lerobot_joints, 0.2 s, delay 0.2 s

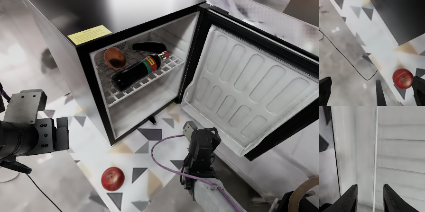R joints -10 71 17 31 36 -75, 298 -301 150, 64 -70 -31, 19 -25 95, 27. L joints 14 73 91 -79 5 12, 272 202 319, 49 3 -87, 2 -100 -2, 90. Camera 53 -3 697, 58 -18 -80, -18 -98 8
{"right_j1.pos": -9.7, "right_j2.pos": 71.1, "right_j3.pos": 16.9, "right_j4.pos": 31.3, "right_j5.pos": 35.8, "right_j6.pos": -74.5, "right_grip.pos": 30, "left_j1.pos": 13.8, "left_j2.pos": 73.2, "left_j3.pos": 91.1, "left_j4.pos": -78.9, "left_j5.pos": 5.1, "left_j6.pos": 11.8, "left_grip.pos": 100}

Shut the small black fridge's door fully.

{"right_j1.pos": -24.9, "right_j2.pos": 55.9, "right_j3.pos": 23.4, "right_j4.pos": -1.8, "right_j5.pos": 7.3, "right_j6.pos": -69.8, "right_grip.pos": 31, "left_j1.pos": 13.8, "left_j2.pos": 73.2, "left_j3.pos": 91.1, "left_j4.pos": -78.9, "left_j5.pos": 5.1, "left_j6.pos": 11.8, "left_grip.pos": 100}
